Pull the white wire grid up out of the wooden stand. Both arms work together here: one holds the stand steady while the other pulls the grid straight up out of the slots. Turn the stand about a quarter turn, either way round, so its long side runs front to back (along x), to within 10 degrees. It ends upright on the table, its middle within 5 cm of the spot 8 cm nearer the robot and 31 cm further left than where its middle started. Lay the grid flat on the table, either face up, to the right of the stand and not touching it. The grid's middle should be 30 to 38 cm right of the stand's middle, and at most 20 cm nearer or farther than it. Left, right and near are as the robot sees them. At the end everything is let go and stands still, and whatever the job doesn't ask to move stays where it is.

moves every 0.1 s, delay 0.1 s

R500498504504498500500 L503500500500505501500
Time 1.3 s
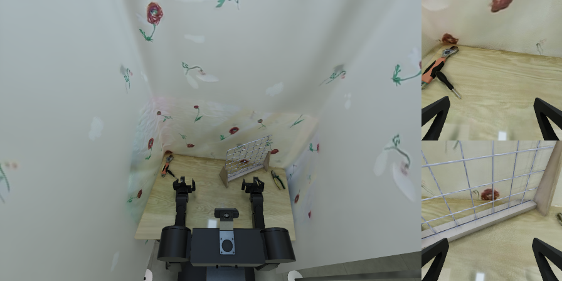C550 R575771392502537593600500498099e584782275 L460771392500536593600499501099e448782275

R496495507508496499500 L504499501501509502500
R498496510510494499500 L506498503502513502500
R499496513512493500500 L511499503501516501500
R500497515512493500493 L516502505500518501500
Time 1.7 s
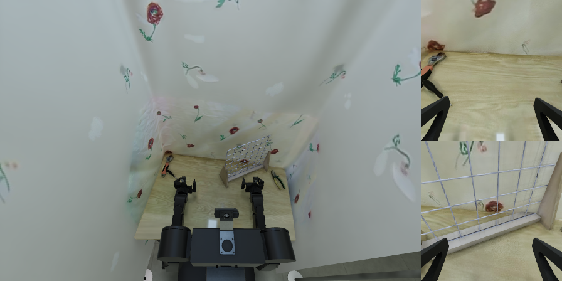C550 R574768395496523597600500504099e587782275 L465770392515533593599499485099e442780276

R500496516512493501493 L518501508501518501500
R500493518513493501494 L520498510501517501500
R501493517513494501500 L523499509500517501500
R501494517513493502500 L526499509501517500500
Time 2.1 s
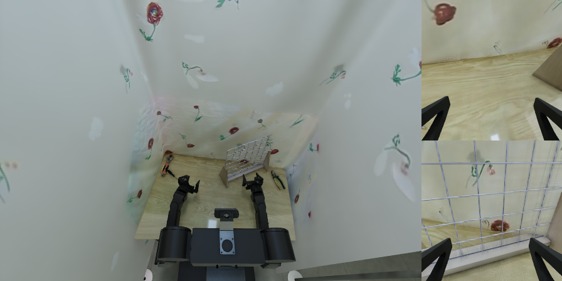C550 R573765400486503599599500514091e592780278 L475768393540531586591499458099e433777281

R500494517513493502500 L527499510501517500500
R502495518512494502494 L529500511500516500500
R499496517511494503494 L530499512500515500500
R499498512507495502500 L521500510499511500500
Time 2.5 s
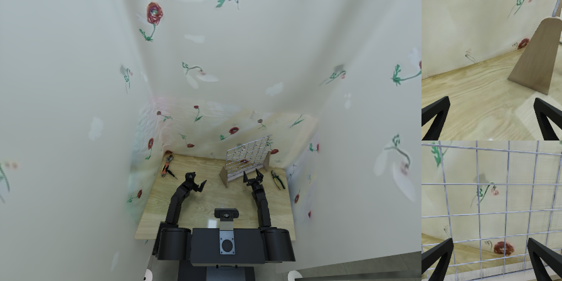C550 R574761406478482596597500522086e596779284 L489766394561528574577500437099e430775291

R499499511506496502500 L520501510499509501500
R498496510508495502500 L525500510500510500500
R496496513508494502500 L531498511500512499500
R497495513508494503494 L532497512499511499500
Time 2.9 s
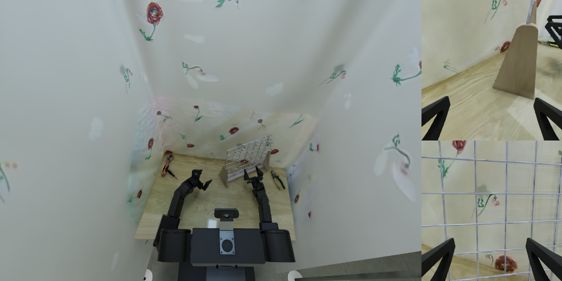C550 R574759410473470592596500528084e598778289 L499764396572528563566501425099e430773301

R498497512507495503494 L534497511499509499500
R497499511506496502500 L533497510499508499500
R497499508505496501500 L525499508499507499500
R496498507504496501500 L518500508499505499500
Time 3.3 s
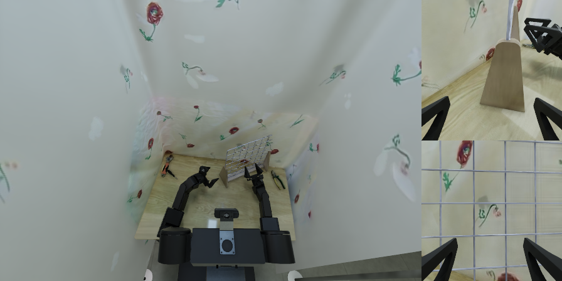C550 R574757413470458586594501533078e599776295 L512762399580527553555502416099e434771311

R497498506503497501500 L515501507499504499500
R497498506503498500500 L515500506499504499500
R496498505503498500500 L513499506499503499500
R496499504502497500500 L510499506
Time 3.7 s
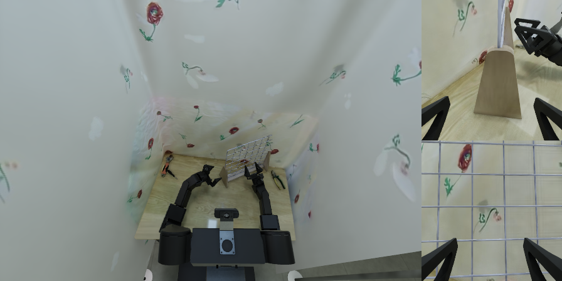C550 R574756415469453583594501535078e600775298 L517762400584527548549502413099e436770316

R496499503 L509499504499502499500
R497498503502498500500 L509500504
R496497503502498500500 L508499506499502499500
R496498504502498499500 L509499505
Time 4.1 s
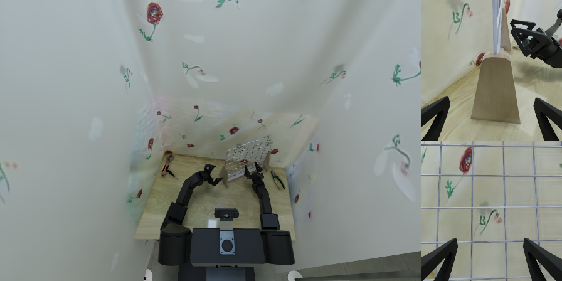C550 R574756416468451581593501537078e600775300 L520761400585527545547501412099e438770318

R496498503 L506500505
R496499502 L504500503
R496499501 L502501503
R496498501 L501501503
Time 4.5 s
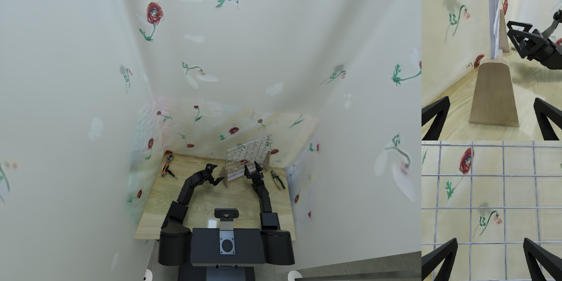C550 R574756417468450580593501537078e600774301 L522761401586526544546501411099e439769319

R496498501 L501501503
R497498501 L501501503
L502500503
L501499502
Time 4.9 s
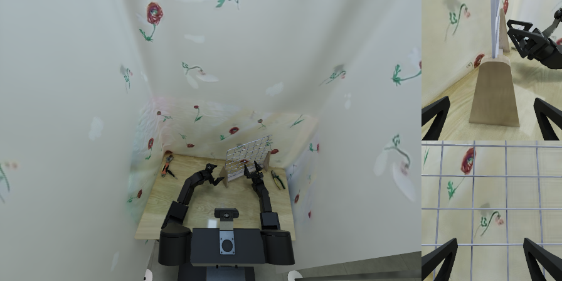C550 R574756417467450580592500538078e601774302 L522761401586527544546501411099e439769319

hold
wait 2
R497496506 L506502503
R495492512 L512504506
R495492510 L512503505
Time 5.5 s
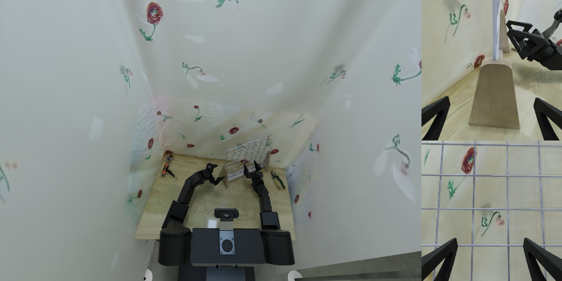C550 R573755418466450580592499538078e601774303 L523761402586526544546500411099e440769320

R494493509 L510503505
R493498508 L507504505
R493497508 L509504505
R493495507 L508503503
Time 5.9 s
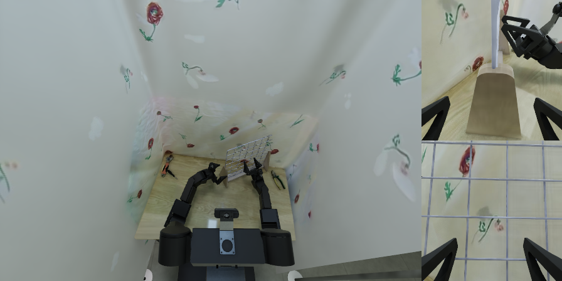C550 R573752421466450580592498539078e601772306 L527762404586526544545500411099e443769322

R492497506 L507502503
R491499506 L505503504
R490498506 L507502504
R491498505 L505502503
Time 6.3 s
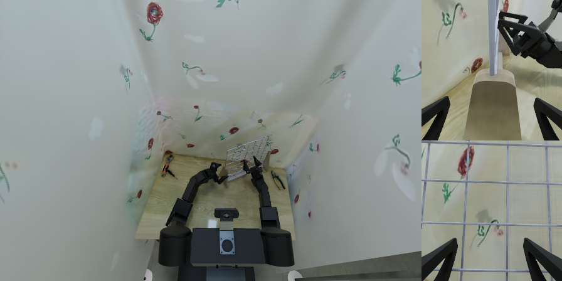C550 R572750424465450580592498539078e600772309 L530763405586526544545499411099e445769323

R492499503 L503502502
R493500502 L502502502
R493501502499499502460 L502502501500499501460
R493501501499499502460 L502500501500499501460
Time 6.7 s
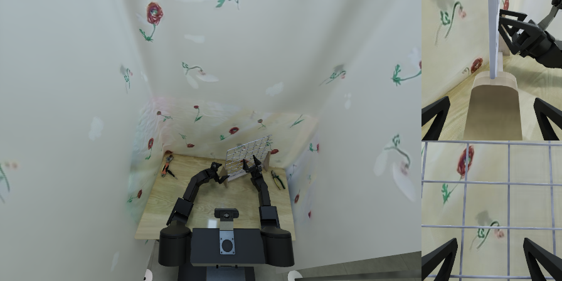C550 R571750425465450579592498539071e600771310 L531764405586526544546499411093e446769324

R494500501500499502460 L501499500501500501460
R496500500500500502460 L500499500501500500460
R497501501500500502460 L499500500501500501460
R496501500500500502460 L499501500501500501460
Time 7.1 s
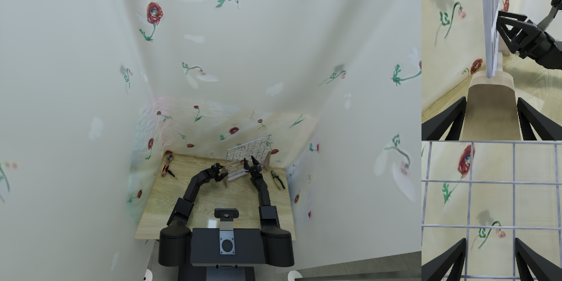C550 R571750425465451580592498539056e600771310 L532763405586526544546499411060e446769324

R496501500 L499500500501500501460
R496501500
R497501499
R497501499
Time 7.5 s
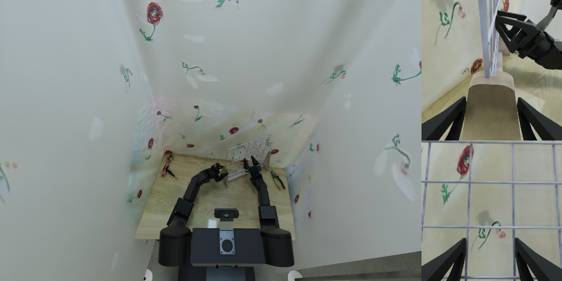C550 R571750425466450580592499539056e599771311 L532763405586526544546500411060e446769324

R497501499
R497501499
R497501499
R498501499
R498501499
R497488499
R497475500
R498455499
R499434497504499501490
R499413495509499502490 L501502498
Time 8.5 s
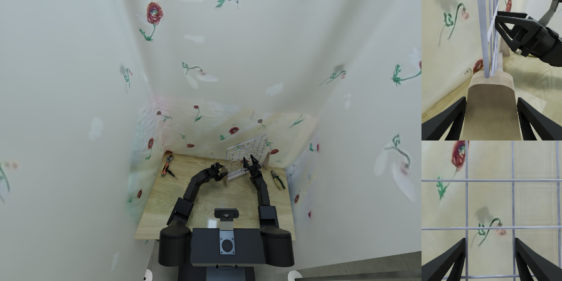C550 R570749428466460585592502538056e598771311 L531762407585525545547500412060e446769324

R499421493512499502490 L501506497
R498424495511499500490 L501503497
R500434496505500501490 L502503496
R501424496506500501490 L501502497
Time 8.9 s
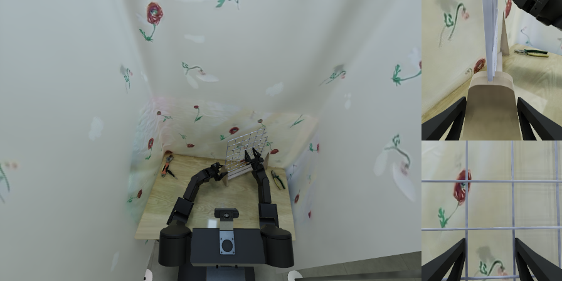C550 R569728428466457584592502539055e598770315 L531763407585526545547501412059e446768325

R499412494508499501490
R499412493508499500490
R500441491508500500490
R502467491507500501490
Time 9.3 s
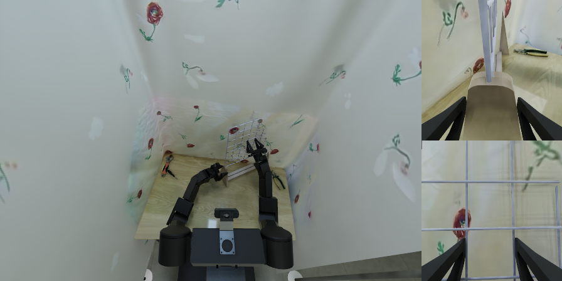C550 R568703429466455582592502539055e597766323 L531763406585526545546501411059e446769324

R504491495
R506496497
R506495497
R506495497
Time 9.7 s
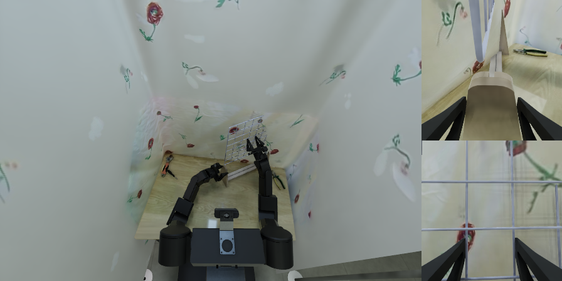C550 R567699428465452581592501540055e596764325 L531763406586526545546501411059e446769324

R505496497
R504496497
R503497498
R501499499
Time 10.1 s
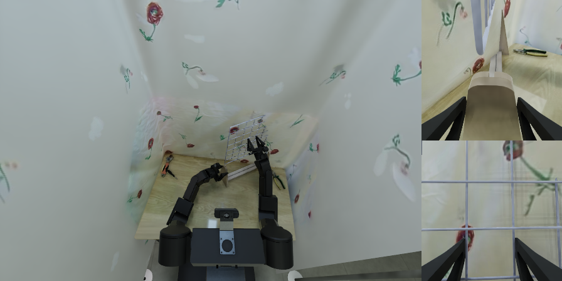C550 R568698427466451580592501540055e596765325 L531763406586526545546501411059e446769324

R501500499
hold
R503499494498504498490 L498492494499498500490
R505498489496508498490 L495484487499497500490
R505496481496511497490 L490484475501495499490
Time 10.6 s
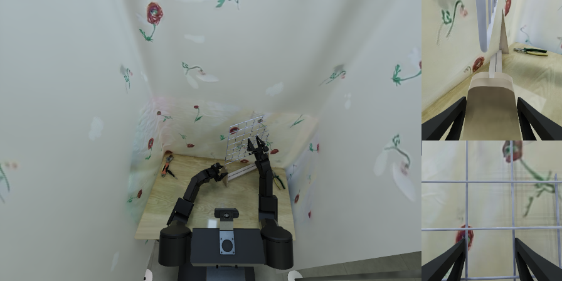C550 R569698426468454583593501536055e596765325 L531763405584528546548500412059e446770323

R504496479495511497490 L485484469503494498490
R500495480496508499490 L484483469504494498490
R500494481495507499490 L482482470505492499490
R503497482492508498490 L478483471505490500490
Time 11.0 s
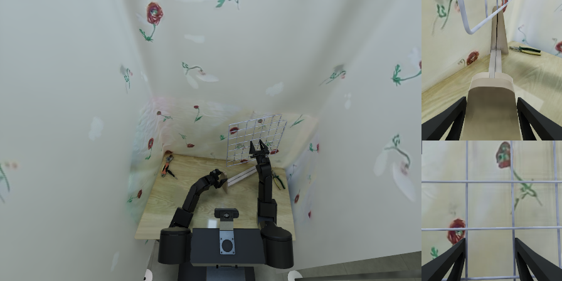C550 R572698420479463591598500522055e594768321 L528763392581529550554497416059e446776310

R502496483494508499490 L479484472505492499490
R501500484493505499490 L479484471505491499490
R499507487489503499490 L478484471505489500490
R502508488490503498490 L478484472504489499490
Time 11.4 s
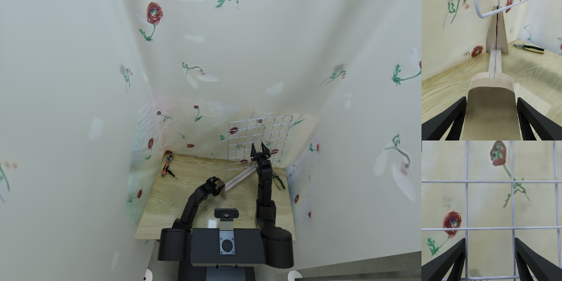C550 R574699414488477596599500513055e592770319 L522763381574529561564498423059e445780294

R502517489489503498490 L480484472504488499490
R503528489487503498490 L476484472505485500490
R502526492490502498490 L482483478504488498490
R503527494490502498490 L487483483504490498490
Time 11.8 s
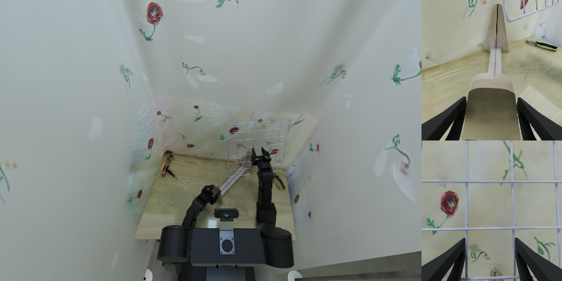C550 R575707410490494599600500510055e592771316 L514763369562530572576499435059e447781275

R503531495488503498490 L485483490504487499490
R503531494489502498490 L485484489504487498490
R501536494488501499490 L488485488504489498490
R502537494487501498490 L487485492504488499490
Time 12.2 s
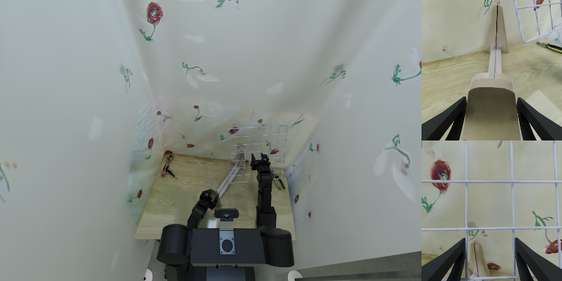C550 R576718408493509599600501507055e592774311 L510762364550530581585499447059e452781262

R502536495488501498490 L488485492504487499490
R502538495488502498490 L488486494503487498490
R503541495487502498490 L487486495503488498490e510498488
R502543496487501498490 L486486498504488499490e505498493
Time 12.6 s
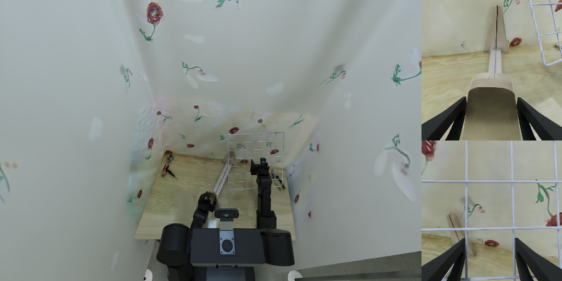C550 R577732405495525597600501505055e592776305 L505762361535530589593499464059e460780253

R501543496486501498490 L484487499504489500490
R501544496485501498490 L482488500503488500490
R500540496486501498490 L480487501503487499490
R500542495486501498490 L476488502503487499490e498500501
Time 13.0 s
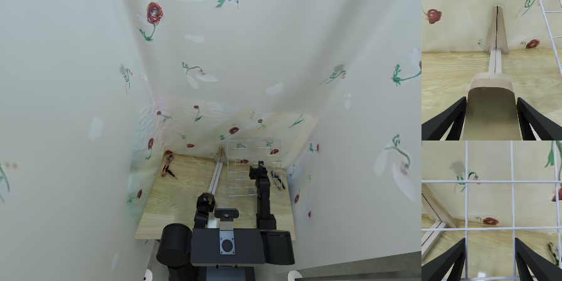C550 R578746403497542591600501503055e592777300 L500762361520529593598500479059e463779249

R499542494486501499490 L471490502504486500490e490501504
R498541494486501499490 L473491502504488502490
R496541494486501499490 L481496502503492501490
R495542494486501499490 L483501503503493500490e489501503
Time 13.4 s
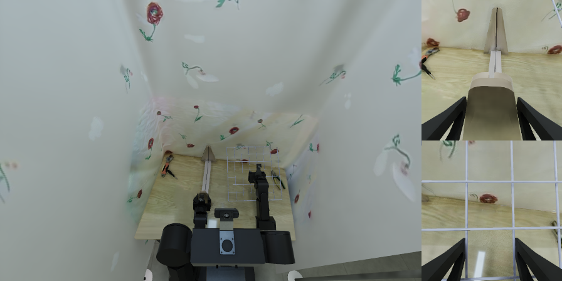C550 R578760400499557582600500501055e592778297 L491761361504528596600500496059e463779248

R494542493486501499490 L482505503502493500490e487501505
R492544492485500499490 L491505504501497502490
R490544493485500500490 L498502503
R491543493486501500490 L500501503e488502509
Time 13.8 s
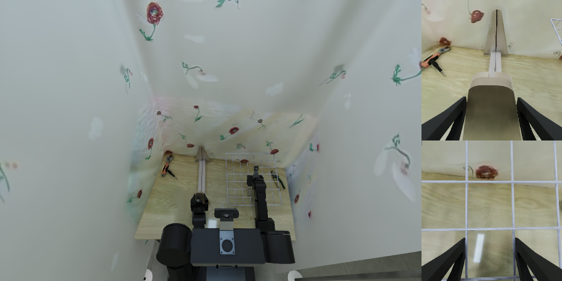C550 R578774397501570571600499500055e591779295 L486762361497526596600498504059e461778248

R490543493486500500490 L499501503e485502511
R489541492487500500490 L499500505501502503490
R491535494489500500490 L499499505
R491529494491500500490e498500500 L498499504
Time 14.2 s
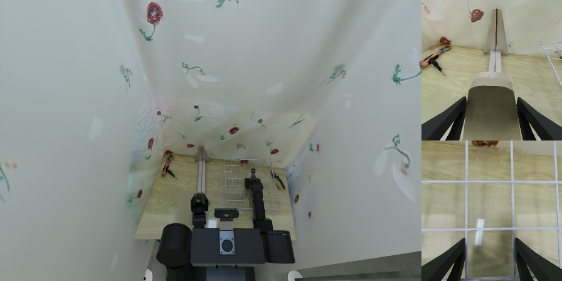C550 R576787395501580559600500499055e589779295 L486762361497527596600499504059e458779250

R492522495493500500490 L498499502
R494519495494499499490 L498499502e489501508
R496517496494499499490 L498499501e489501508
R496517496494499499490 L500498501
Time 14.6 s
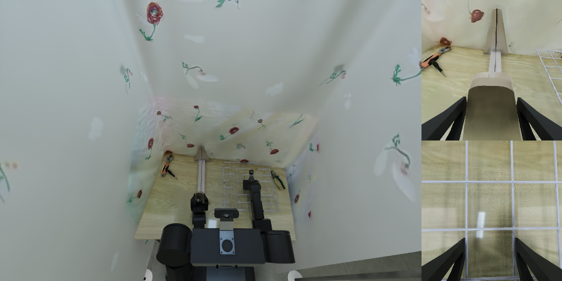C550 R574793394501584554600500498055e589779295 L486763362496526596600500504059e457779251

R496515497495500499490 L502499499
R496513497496500500490 L502499499
R495513497496499500490 L501499500
R494513497496499500490
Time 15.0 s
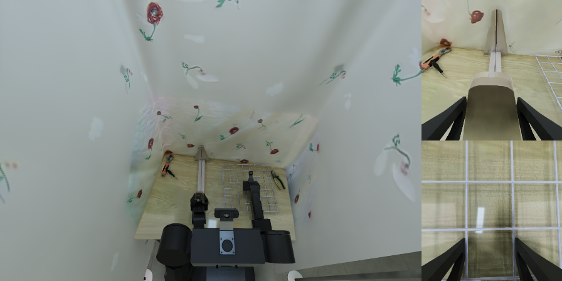C550 R575797393502587550600499498055e589779295 L486762362497526596600500503059e455779252

R494512497496500500490
R493509498 Le494501505
R493506498e502499502 Le494501505
R494505498e502499501
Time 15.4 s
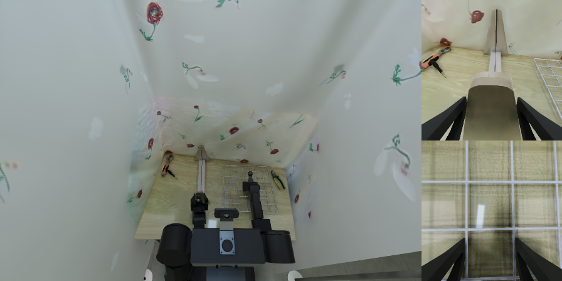C550 R574800392501588547600500497055e589779295 L486762362496526596600500504059e455779252

R495505498
R499504499
R499504499
R500502499
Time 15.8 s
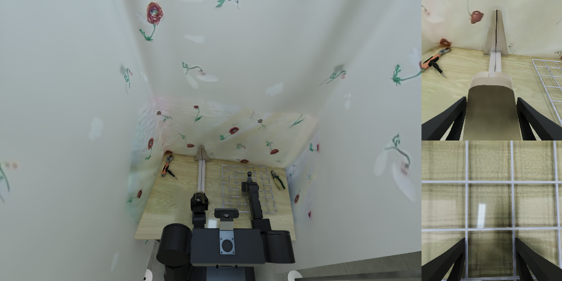C550 R573800392501588547600501497055e589779295 L486762362497526596600500504059e454779253

hold
hold
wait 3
R500500500500500500520 L500500499500500500540
R500500500501500500520 L500500499500500500540
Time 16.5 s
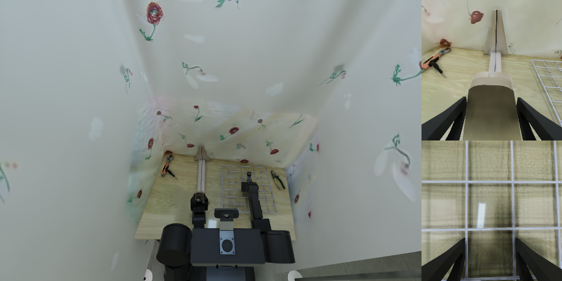C550 R572801392501589546600500498055e589779295 L486762362497526597600500503060e454779253

R500499500501500500518 L500500499499500500538
R500498499 L501501498499500500517
R500491497505500500500 L501496493
R500484495509500500500 L501493488
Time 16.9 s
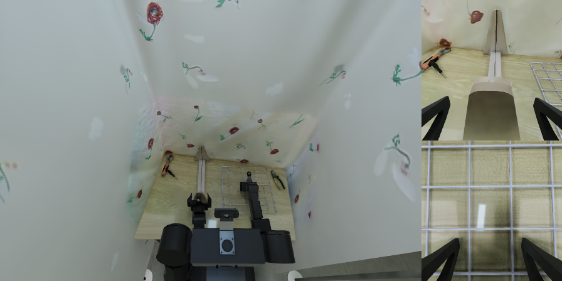C550 R572799393500588548600500498073e589780295 L486762362497526596600500503099e454779253

R501482490510500499500 L500488483
R503484489509500499500 L500487482
R503485491508500500500 L500488484
R504491494505501499500 L499491489e497498495
